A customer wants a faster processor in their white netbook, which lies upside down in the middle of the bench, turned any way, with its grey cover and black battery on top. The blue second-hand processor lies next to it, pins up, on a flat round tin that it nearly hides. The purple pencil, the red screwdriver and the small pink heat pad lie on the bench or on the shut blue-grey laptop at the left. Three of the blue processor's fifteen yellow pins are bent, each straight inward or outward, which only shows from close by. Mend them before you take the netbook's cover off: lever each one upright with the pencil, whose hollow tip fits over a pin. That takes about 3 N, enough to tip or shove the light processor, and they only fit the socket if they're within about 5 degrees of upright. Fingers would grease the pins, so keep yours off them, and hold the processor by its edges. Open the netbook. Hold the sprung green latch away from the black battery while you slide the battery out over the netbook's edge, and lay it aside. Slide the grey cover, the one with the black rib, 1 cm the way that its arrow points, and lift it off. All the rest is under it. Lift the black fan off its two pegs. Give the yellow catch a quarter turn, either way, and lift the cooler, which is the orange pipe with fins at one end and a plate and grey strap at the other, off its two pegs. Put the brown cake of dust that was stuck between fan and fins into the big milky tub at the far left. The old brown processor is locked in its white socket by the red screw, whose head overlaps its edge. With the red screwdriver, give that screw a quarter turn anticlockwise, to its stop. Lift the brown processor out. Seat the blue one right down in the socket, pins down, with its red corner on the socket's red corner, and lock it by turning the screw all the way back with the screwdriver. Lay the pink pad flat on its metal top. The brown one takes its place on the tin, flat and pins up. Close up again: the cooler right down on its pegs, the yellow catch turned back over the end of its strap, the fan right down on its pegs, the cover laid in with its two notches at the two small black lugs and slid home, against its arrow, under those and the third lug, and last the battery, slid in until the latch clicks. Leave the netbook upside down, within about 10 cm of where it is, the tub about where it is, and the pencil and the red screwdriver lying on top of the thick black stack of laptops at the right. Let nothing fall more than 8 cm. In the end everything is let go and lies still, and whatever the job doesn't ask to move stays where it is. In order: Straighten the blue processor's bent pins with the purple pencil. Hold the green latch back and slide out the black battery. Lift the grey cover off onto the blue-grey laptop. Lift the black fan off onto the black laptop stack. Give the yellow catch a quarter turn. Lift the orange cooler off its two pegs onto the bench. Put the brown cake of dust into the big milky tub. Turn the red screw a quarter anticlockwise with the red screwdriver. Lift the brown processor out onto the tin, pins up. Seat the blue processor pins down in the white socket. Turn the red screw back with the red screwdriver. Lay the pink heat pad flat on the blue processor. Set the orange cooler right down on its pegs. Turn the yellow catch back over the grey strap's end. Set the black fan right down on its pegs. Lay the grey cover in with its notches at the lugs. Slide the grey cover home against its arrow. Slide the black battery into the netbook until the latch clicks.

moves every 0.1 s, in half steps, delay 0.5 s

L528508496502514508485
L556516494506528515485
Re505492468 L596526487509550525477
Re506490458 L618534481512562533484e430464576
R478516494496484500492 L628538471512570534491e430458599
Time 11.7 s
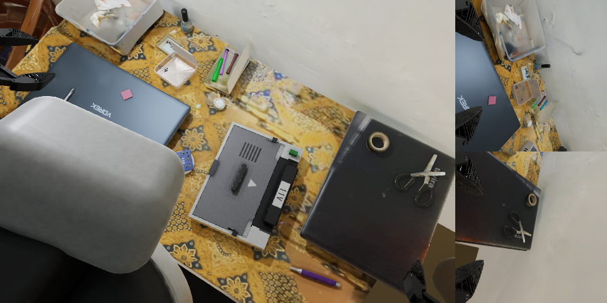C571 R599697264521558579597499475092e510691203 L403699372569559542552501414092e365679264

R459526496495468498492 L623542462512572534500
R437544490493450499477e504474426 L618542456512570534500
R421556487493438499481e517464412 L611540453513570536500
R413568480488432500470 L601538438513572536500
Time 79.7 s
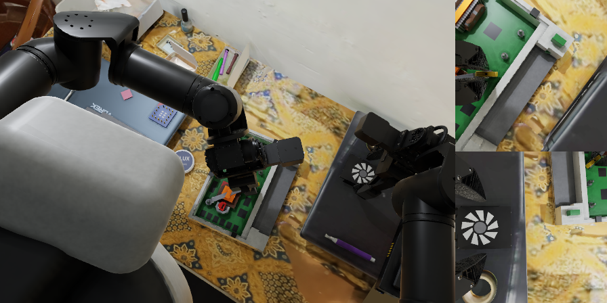C571 R576732314477597512547500588076e561657226 L514739309521598501507499400008e435653344

L502500499502554499493
L500500500502554499493
L500500500502554499493
L500502500502554499493
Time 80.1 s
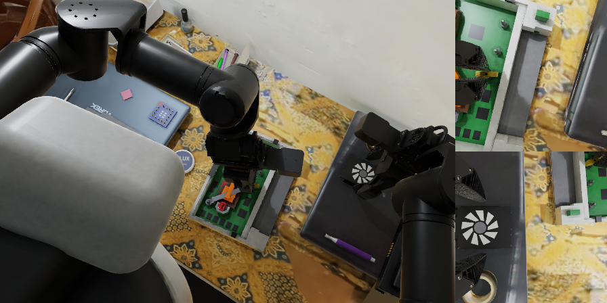C571 R576732314477597512547500588076e561657226 L514739309520598492470499405008e440646346

L500502500502552499493e509466504
L500500500502552499493e505476502
L499502498502550499493
L500502500502540499493
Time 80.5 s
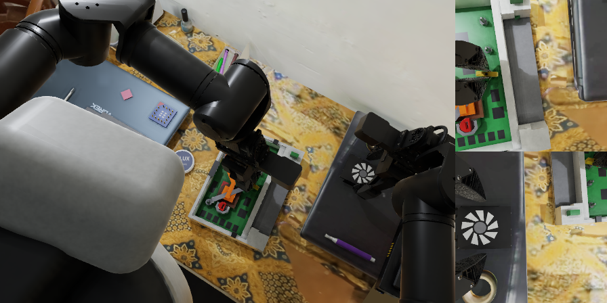C571 R576732314477597512547500588076e561657226 L514739310515598484432499426008e443636347

L500502500503532501493
L500500500501518502493
L499500498e496510500
L501500497e494514501
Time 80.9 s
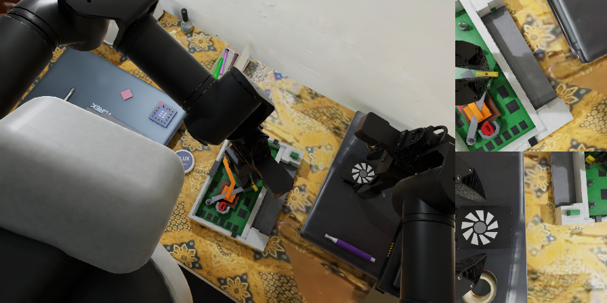C571 R576732314477597512547500588076e561657226 L514739310510598481412500452008e444630348

hold
hold
hold
R498474501 L501500497499498498514
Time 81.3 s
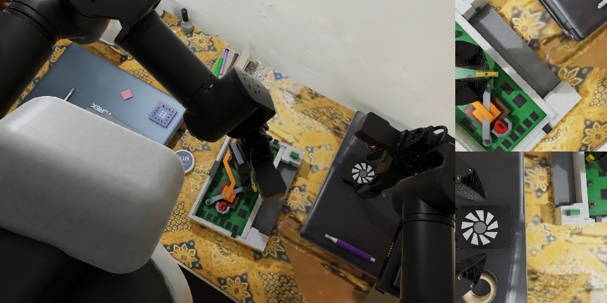C571 R576732314477597512547500588076e561657226 L514739310507598481406500466008e446628348

R496448500 L501500497499500498513
R470440503508478493500 L501494497500500500511
R441448506514456488500 L501488502
R425476501513442483495 L498462504e484492512
R426498496512436481495 L493438508e473482517
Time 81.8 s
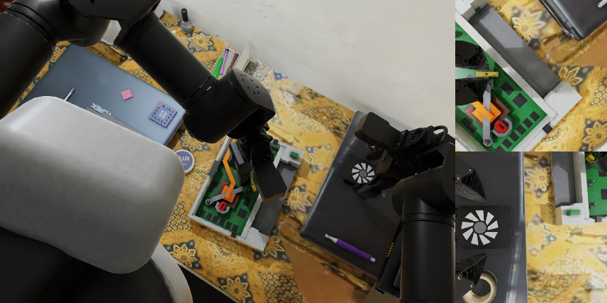C571 R575731314477597511547501588076e562657226 L514739310507598480406500465009e445629348

R426504496513432483489 L460442534
R429502496515432482491 L425454563
R433502499514434480487 L401468581
R432500502514434480490 L396476580e373478535
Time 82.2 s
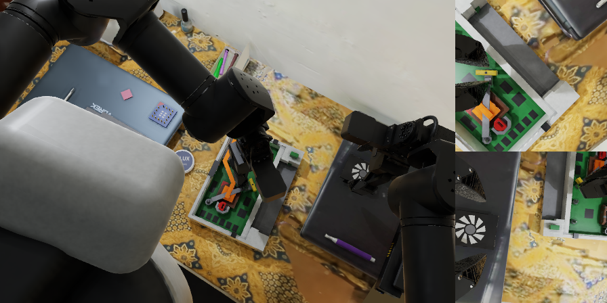C571 R563721315482597514516489598074e564655222 L513734310506598480406499465020e440626350

R430498503515434482486 L400480575e373486523
R430498503517432481490 L407482567
R430498503517432481487 L433486552
R430498503515434482491 L454490537
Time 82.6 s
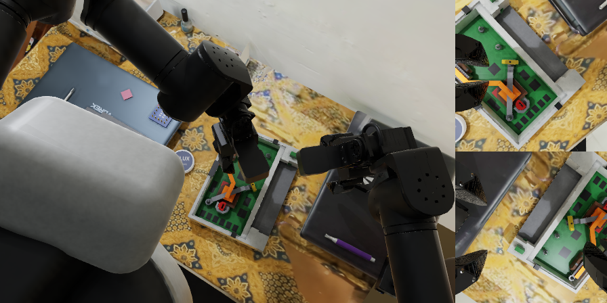C571 R548722315487598517465480591062e564654220 L498726321507598480406500466020e424621356

R429496504515434482487 L478496517
R430496505517432481490e489512534 L492498507
R430496505517432481487e486514536
R428496506517434481490
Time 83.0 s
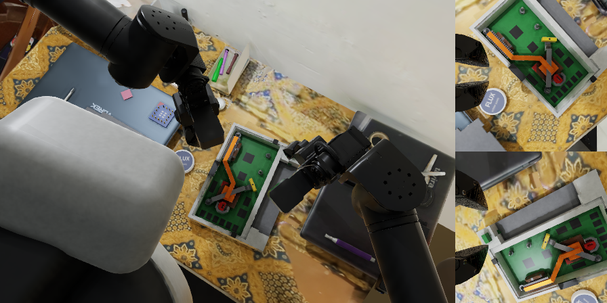C571 R534722315490597522427478565049e564654223 L483723332507598480406500465020e407618360

R427498505517434481490
R427498505517434481494
R434526505513448486500
R437550506510462490500
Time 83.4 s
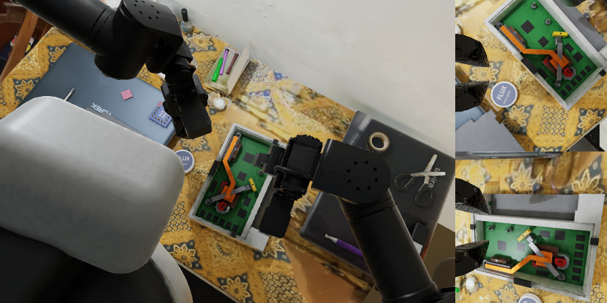C571 R519722315490595528403484518035e562655229 L480722334507598480406500465020e402617360

R461558497502480496500
R481550495500494500500
R502530499
R497512495e504494502
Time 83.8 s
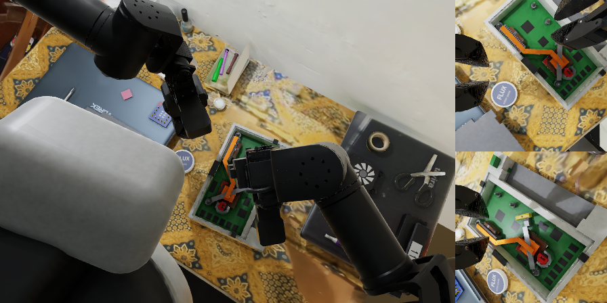C571 R505724317488593535404498473025e559658236 L480722334507598480406500465020e402617360

Re507490505
R507500501
R505498502
R505498502
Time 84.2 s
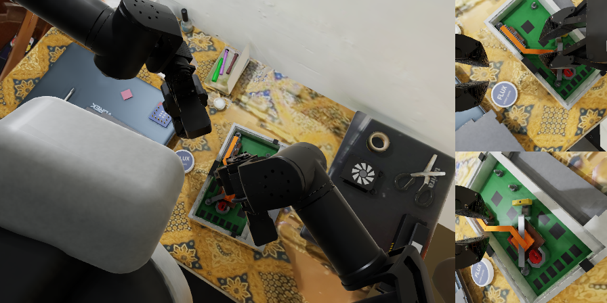C571 R500733316486593535407500464025e555662238 L480722334507598480406500465020e402617360

R505500502
R505500502
R505500502
R504500502
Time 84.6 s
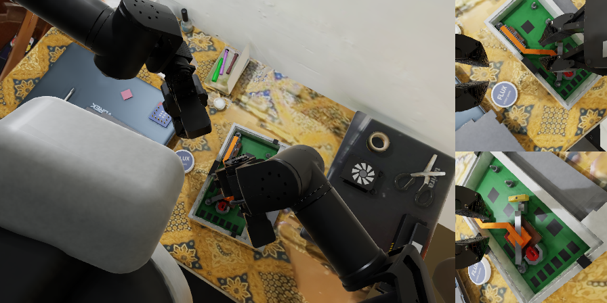C571 R499733316486593535407499465025e556662238 L480722334507598480406500465020e402617360

R504498502
R504498502
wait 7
R503516501
R503530501499502498500
R498534497
R493532495
R495520496498498501475
R494508494498498501474
R496502498498500501483
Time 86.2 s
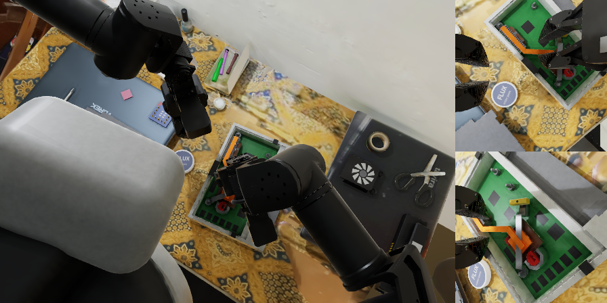C571 R501736317488593536406501465025e555662238 L480722334507598480406500465020e402617360

R500502500500500500491
R500500500500500500491e504492502
R500500500500500500491e504492502
hold
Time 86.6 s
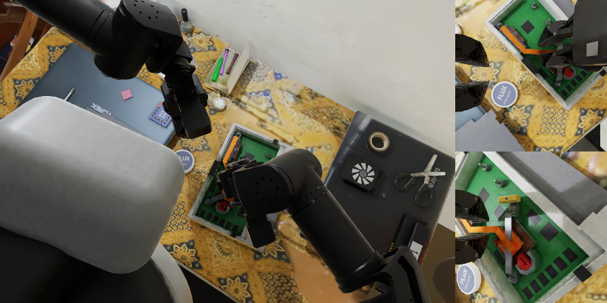C571 R500740317487593535406500465010e555663237 L480722334507598480406500465020e402617360

hold
hold
R499478498
R499454498
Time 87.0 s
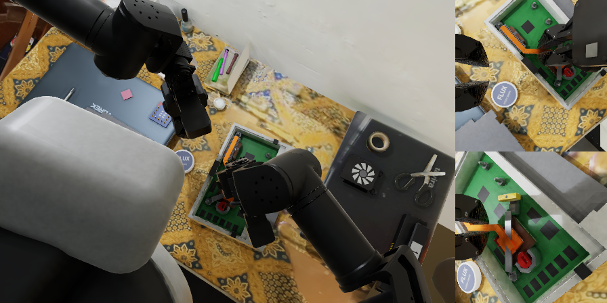C571 R500740317487593535406500465010e555663238 L480722334507598480406500465020e402617360

R503428498
R507414496
R528422468504524500491
R545434438506546499491
R551470407503560501491
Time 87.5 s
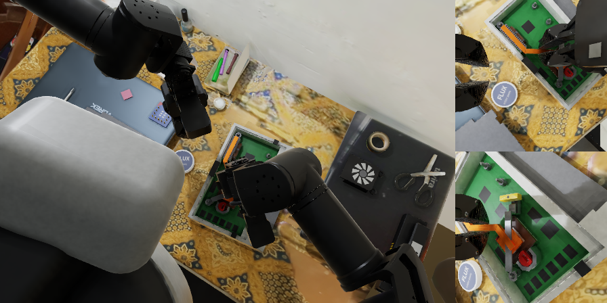C571 R500736316487593534406500465010e556661238 L480722334507598480406500465020e402617360

R548492402503566501491
R545504397501568502491
R544504399504568502491
R546504398503568501491
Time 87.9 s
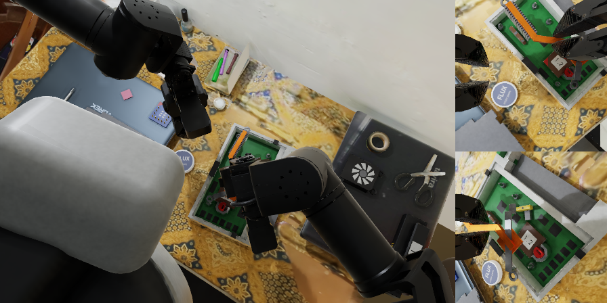C571 R508719308497592539401502489010e561657226 L480722334507598480406500465020e402617360

R542504396501570502491
R540504397502568503491
R543504397502568503491
R545506397501568502491 L515506498504514500500
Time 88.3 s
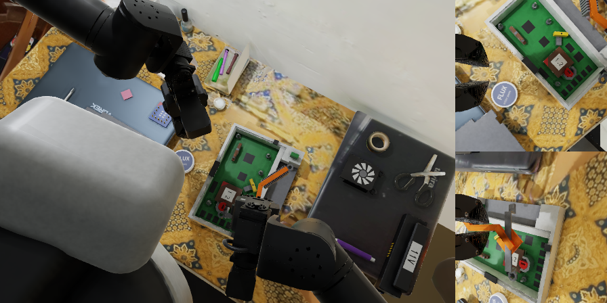C571 R520719289518591538408501540010e562654202 L480722334507598480406500465020e402617360

R540508397501568502491 L529510498506526499500
R532550411499554503491 L548516491510542501500
R525588426499538503491 L561522493514554501500
R516606447497520502491 L569526488516562500500
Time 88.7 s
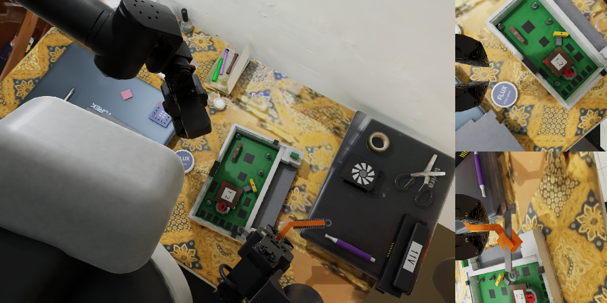C571 R530718272534589530436498577010e559649186 L480722334507598480406500465020e404617360

R504604470497504502491e469536485 L569530491519564501500e591518483
R500574488e474532490 L563532490517558502500e582524479
R500546491 L561530486514552501500
R498518501500500500515 L540532493509532500500
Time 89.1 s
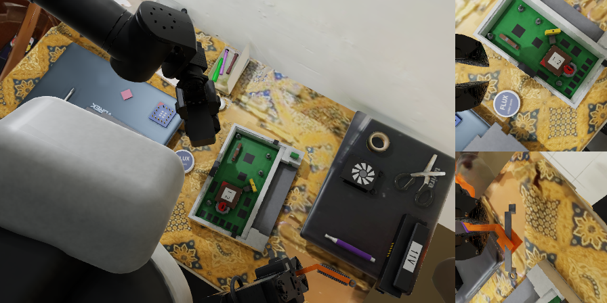C571 R539727255543589516472496596010e556647178 L489724333504599486400503494020e414617359

R497506499500500500515 L514540497503512501500
R497500499500500500513 L499530498
R497500499498500501505 L498512497
Le497510502
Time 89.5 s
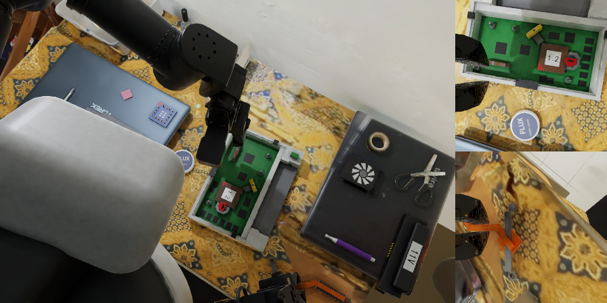C571 R540742252542590514474497597010e552652176 L504730332501600499408501539020e431620355

Le497510502
hold
hold
hold
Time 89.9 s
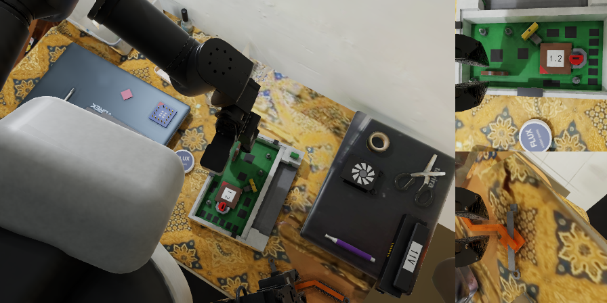C571 R540743251542590514474498597023e551652176 L505735332500600500409500541020e435622354

hold
hold
L499514494
L497528490500498500500
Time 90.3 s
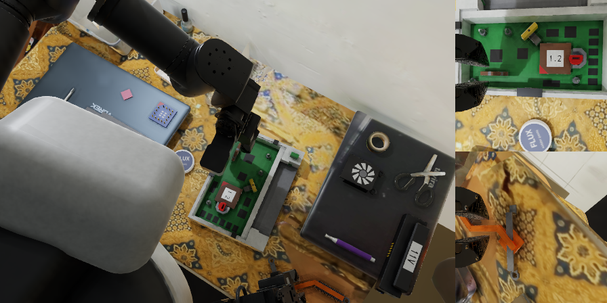C571 R540743252542590514474498597023e551653176 L505735331500600500409500542020e435623354

L497534490
L497532495
L499520498500500500480
L499510498500500500480e496516500
L499504498500500500487e496512500
L501502497500500500495
L499502498500500500495
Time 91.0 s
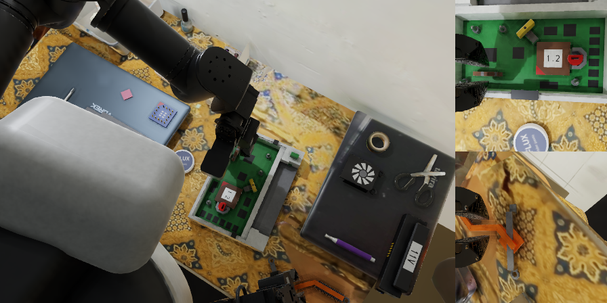C571 R540743252542590514474498597023e551653176 L505740330500600500409500541020e436626353

L499502498500500500495
R500486500 L499478498
R500472500 L499452498
R502470499 L500416504
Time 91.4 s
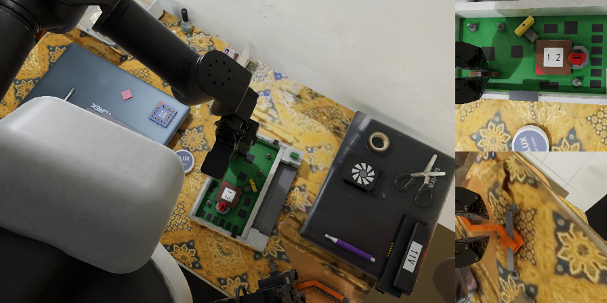C571 R540743252542590514474498597023e551652176 L504741330500600500409500541006e435627353

R502474499 L497396511
R502486499 L473402541501482497495e427464525
R501496502 L448418566501466497495e398480528
L423458587499448498495
L413486598499440498495
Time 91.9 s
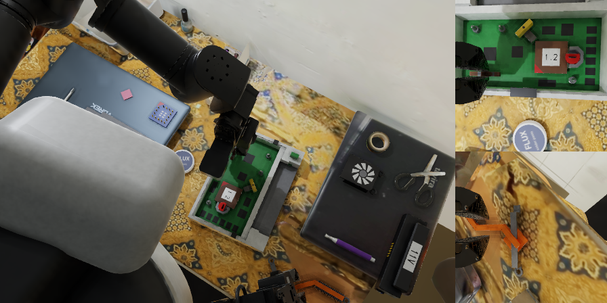C571 R539739252542590514474498596023e552651176 L503733330499600500409499541006e431624355

L404500603498438501495
L404502603498436501495e394522496
L406502602500436500495e400528490
L406504597499436498495
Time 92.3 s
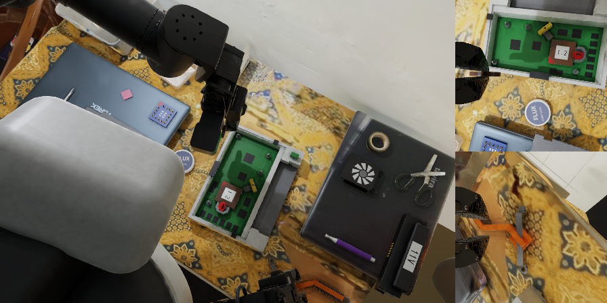C571 R539737252542590514474497597023e553650176 L494717343500600500402500519006e416618358

L407502599499436498495
L408502605500436500495
L408502605500436500495
L408502605500436500495e459520484
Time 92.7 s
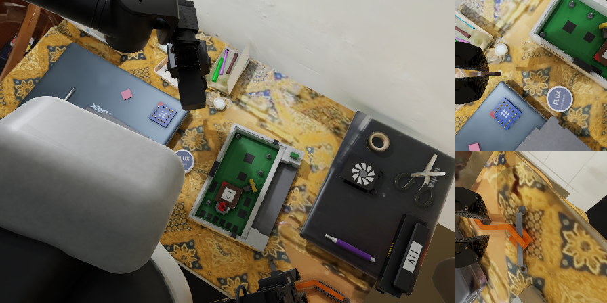C571 R539737252542590514474497597023e553650176 L472718367500600500405500468006e394620358

L406502606500436500495e469524485
L406504606500434500495
L406502606500434500495
L407502608502436499495
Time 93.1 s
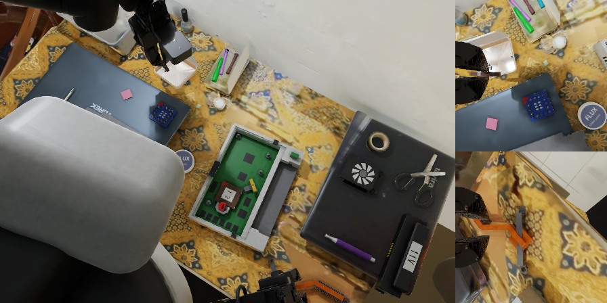C571 R540737252542590514474498597023e553650176 L455718385500600499426499433006e382623356

L431530581503452501495
L455558555501468502495
L481588520498486501495e531550503
L492598507e530558499
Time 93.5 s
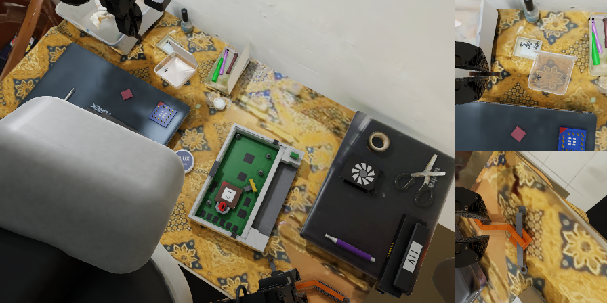C571 R540737252542590514474498597023e553650176 L436719406500600499464499407006e378626354

L503584494
L504560495
L504528500499498498514
L503510498500500500514
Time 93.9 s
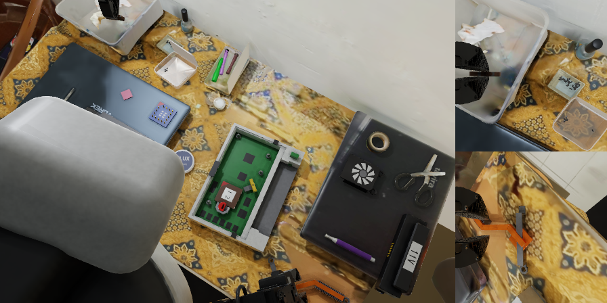C571 R540737252542590514474498597023e553650176 L424731420500600500489500401006e383631355

L504500500500500500511
L504500500500500500505
hold
hold
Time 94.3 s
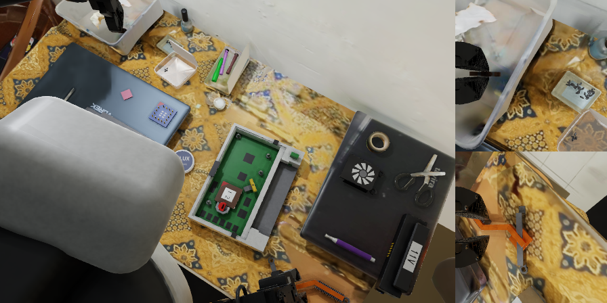C571 R540737252542590514474498597023e553650176 L424741419500600499489499401007e386637355

hold
hold
hold
hold
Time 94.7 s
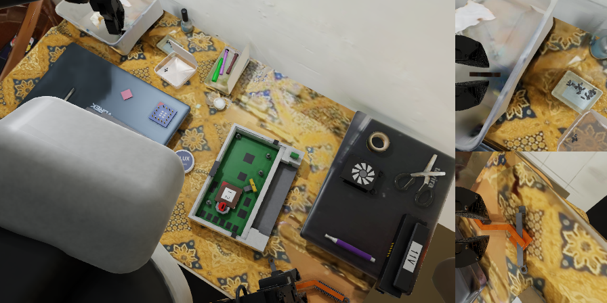C571 R540737252542590514474498597023e553650176 L425741419500600499489499401018e386637355

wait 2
L500472500
L500446500
L499408503
L497384499
L482410464510488481500
L463448427519474464500
L438480406520466459500
L462490441515478473500
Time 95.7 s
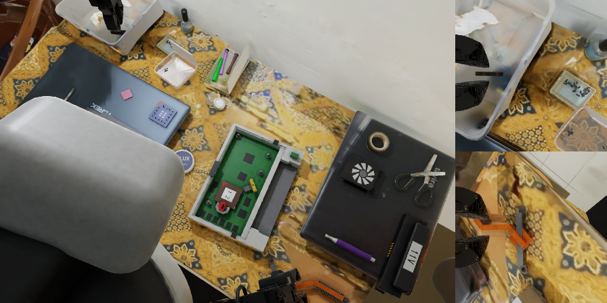C571 R540737252542590514474498597023e553650176 L425732418499600499490499401018e380633353

L458496439516476471500
L462496420524466452506
L423504401521458451506
L427510392519458452506e445416382
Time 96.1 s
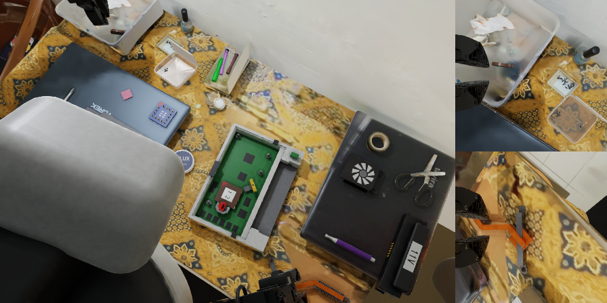C571 R540737252542590514474498597023e553650176 L418719406522597513509511401018e357623340

L436514391519460452500e472436417
L449516418508472470500
L446516416507470468500
L469504446510480476500
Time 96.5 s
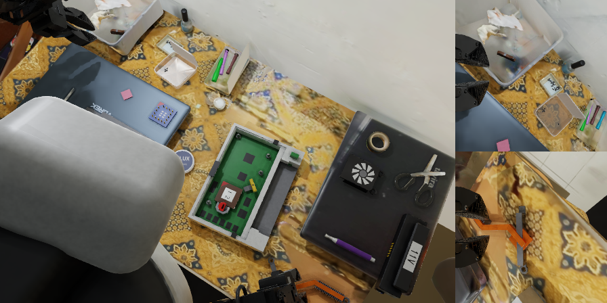C571 R540737252542590514474498597023e553650176 L412716393547580538538521410023e340613320

L456518431508476473500
L475500459511480475500
L462522432508476473505e504552523
L477504455511482478505e506546527
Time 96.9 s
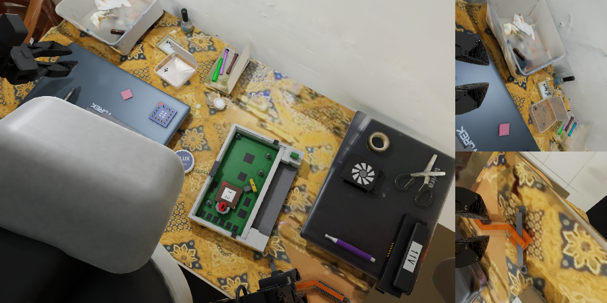C571 R540737252542590514474498597023e553650176 L405715381556562556559518421025e335607308

L463522422508478470500
L460536429514474467500
L459574415510478469500e489658244
L473584437507482475500e507648248
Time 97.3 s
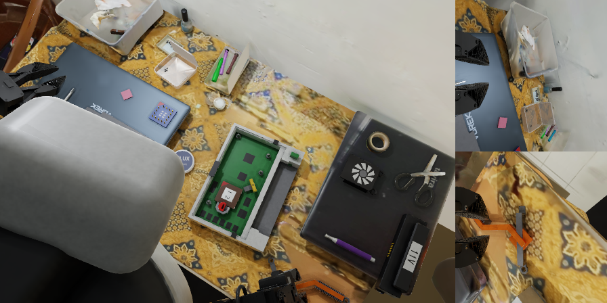C571 R540737252542590514474498597023e553650176 L398716370556544571575511434027e333615305

L503580464502486483500e534628332
L509534500502492492500
L500502509
hold
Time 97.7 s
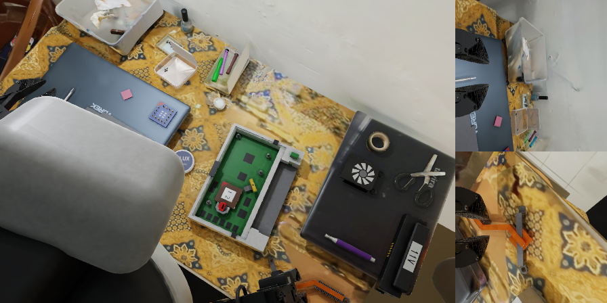C571 R540737252542590514474498597023e553650176 L390720361554532578581506441029e334628297

hold
hold
L501512497500494500500
L504526495500490500500
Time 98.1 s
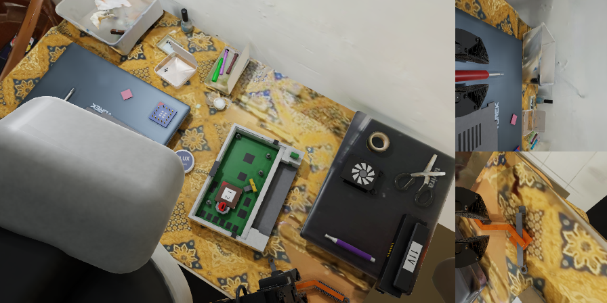C571 R540737252542590514474498597023e553650176 L391730356552528581584500446029e336644271

L505532493500492500500e530538447
L501528497e530536448
L496512505500496500477
L498502505500498500477
L501500502500500500483e511508478
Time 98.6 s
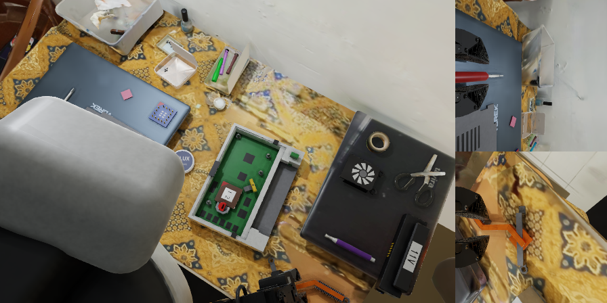C571 R540737252542590514474498597023e553650176 L391733356549528583586500449029e338647268

L500500500500500500492e511508478
L498498501500500500492
L502500499500500500492
hold
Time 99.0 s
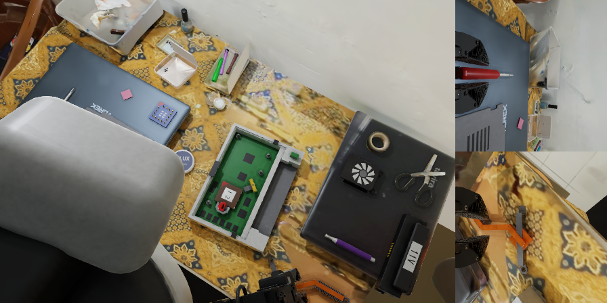C571 R540737252542590514474498597023e553650176 L391736356547528584587500451015e341651262

hold
hold
hold
L504474500500502500490
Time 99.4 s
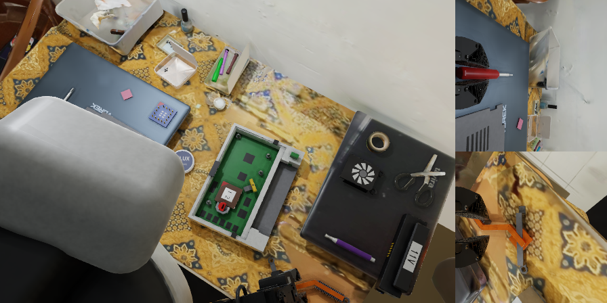C571 R540737252542590514474498597023e553650176 L391736356547528584587500451015e341650260

L507450501499504503490
L537446497491530517490e461416513
L574454493483552530490e448388555
L596442499480568539490
L615440492476578543490
L622440488477582545490
L622440488482584545490
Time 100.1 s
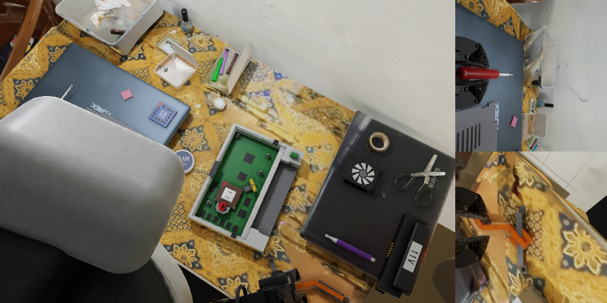C571 R540737252542590514474498597023e553650176 L395731355553534578583502444015e337641265

L614444495491584544490
L613446501497584543490
L609456502504586539490
L609462505511588535490
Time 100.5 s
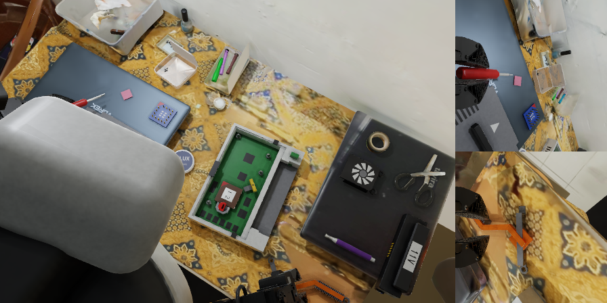C571 R540737252542590514474498597023e553650176 L417720352567567531535507407015e332619290

L600472506516586532490
L597478505520586528490
L589488498523586524490
L584492494522586522490
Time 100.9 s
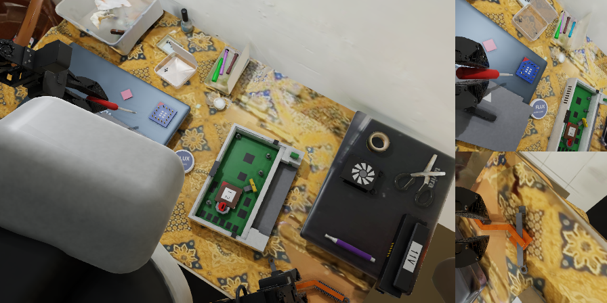C571 R540737252542590514474498597023e553650176 L436713350547588491473505404015e341617319

L576496489522588518490e601554558
L572498489523588512490e593550542
L568502482522588506490
L564500482523588503490
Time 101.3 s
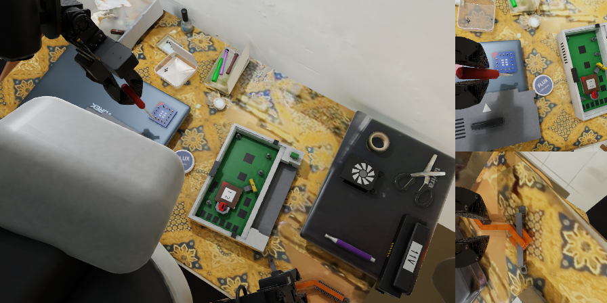C571 R540737252542590514474498597023e553650176 L452710352521597485425506434015e358625341

L556502482521588500490
L554502478519590496490
L551502476517590493490
L549500472514590492490e556512510
